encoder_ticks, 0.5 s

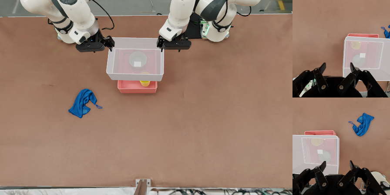R joints 35 -20 9 -142 10 125 38, 298 -201 273, -2 9 -100, 0 -100 -9, 89. L joints -18 -16 -32 -137 -11 125 -44, 303 157 273, 3 -5 -100, 1 -100 5, 89. Camera 834 43 1081, -32 -2 -95, 0 100 -2
2446,1816,2149,430,2162,3469,2483,89,1840,1864,1686,495,1918,3469,1553,89

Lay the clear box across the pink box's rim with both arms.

2441,1796,2150,422,2153,3457,2485,89,1835,1851,1699,499,1883,3448,1583,89
